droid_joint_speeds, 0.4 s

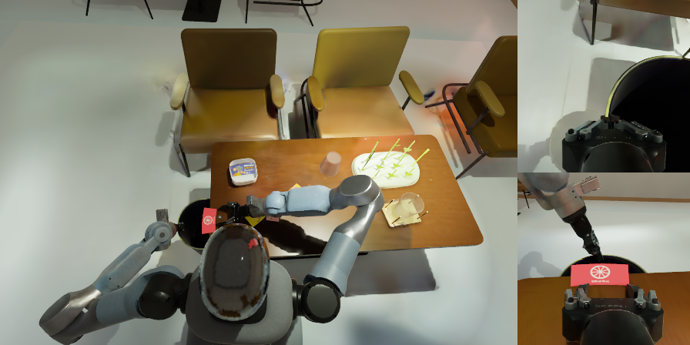R joints -143 -62 77 105 76 9 -10, 353 146 604, -3 85 -53, 100 4 0, 67. L joints 91 -28 -33 -128 -102 34 -53, 339 333 503, 43 1 -90, 18 -98 8, 4. Camera -80 -41 1778, 50 1 -87, 5 -100 2

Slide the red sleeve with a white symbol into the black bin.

[-0.02, -0.18, 0.05, -0.29, -0.02, 0.07, -0.39, 0.36, 0.00, 0.00, 0.00, 0.00, 0.00, 0.00, 0.00, 1.00]
